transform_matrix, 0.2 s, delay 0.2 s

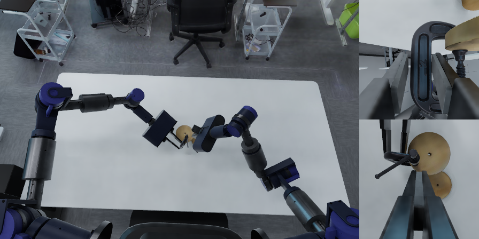R 434 -48 215, 26 38 -89, 90 -42 9, 0. L 427 23 114, -43 -75 -49, 83 -55 11, 23. Camera 17 15 1236, 44 1 -90, 5 -100 1
right matrix: 0.343 0.901 0.264 0.434 0.824 -0.424 0.377 -0.048 0.452 0.089 -0.888 0.215; gripper: 0.000
left matrix: 0.350 0.830 -0.433 0.427 0.362 -0.547 -0.755 0.023 -0.864 0.107 -0.492 0.114; gripper: 0.023

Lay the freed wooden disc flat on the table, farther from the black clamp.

right matrix: 0.258 0.943 0.208 0.455 0.863 -0.322 0.389 -0.063 0.434 0.079 -0.897 0.214
left gripper: 0.000
